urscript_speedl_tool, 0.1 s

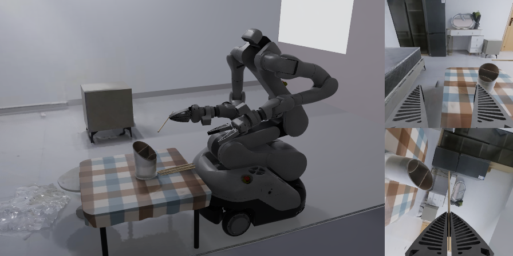R -112 606 1831, -95 3 -30, 6 -96 -27, 4. L 106 618 1560, -89 34 -31, -33 0 94, 119. Camera 897, 0 34 94, 100 0 0

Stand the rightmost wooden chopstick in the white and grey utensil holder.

speedl(in_tool([-0.012, 0.038, 0.047, 0.00, 0.10, -0.78]), a=5) # right
rq_move(255) # right
speedl(in_tool([0.000, 0.000, 0.000, 0.00, 0.00, 0.00]), a=5) # left
rq_move(2) # left
